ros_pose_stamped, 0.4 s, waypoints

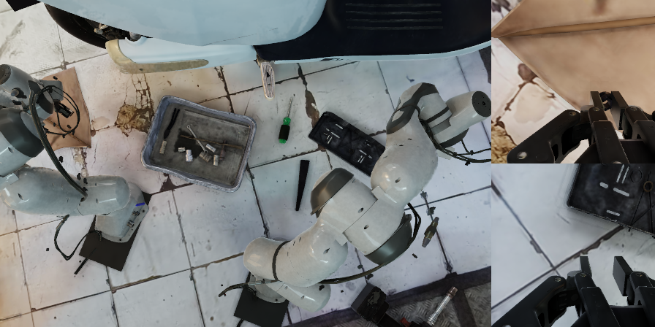R 558 -547 136, -4 18 -98, -7 98 18, 30. L 237 620 66, 0 -4 -100, 30 95 -4, 17. Camera 118 -171 1338, 13 8 -99, 35 -94 -3
right_pose: {position: {x: 0.5582, y: -0.5466, z: 0.1359}, orientation: {x: 0.035, y: -0.995, z: -0.089, w: 0.015}}
right_gripper: {position: 0.0304}
left_pose: {position: {x: 0.2372, y: 0.6200, z: 0.0661}, orientation: {x: 0.149, y: 0.989, z: -0.019, w: 0.004}}
left_gripper: {position: 0.0171}

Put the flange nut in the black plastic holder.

right_pose: {position: {x: 0.5584, y: -0.5467, z: 0.1359}, orientation: {x: 0.036, y: -0.995, z: -0.090, w: 0.016}}
right_gripper: {position: 0.0308}
left_pose: {position: {x: 0.2925, y: 0.4552, z: 0.0926}, orientation: {x: 0.188, y: 0.978, z: -0.051, w: 0.069}}
left_gripper: {position: 0.0000}
